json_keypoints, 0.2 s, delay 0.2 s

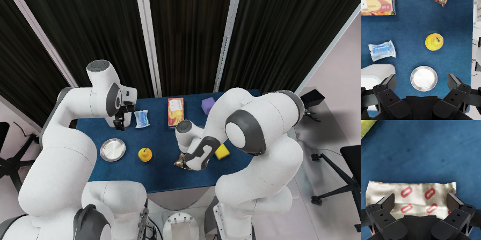R 261 -60 17, -5 -12 -99, -93 37 0, 85. L 333 243 312, 1 -1 -100, -100 0 -1, 85. Camera -159 3 1097, 53 -1 -85, -2 -100 0
{"right": {"points": [266.7, -45.0, 136.1, 309.9, -79.0, 17.2, 212.4, -40.0, 17.0]}, "left": {"points": [331.8, 243.9, 431.8, 280.7, 242.5, 311.2, 385.7, 242.6, 312.4]}}

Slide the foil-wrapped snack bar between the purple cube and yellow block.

{"right": {"points": [313.3, -56.1, 135.1, 355.5, -90.2, 16.0, 260.3, -46.0, 15.8]}}
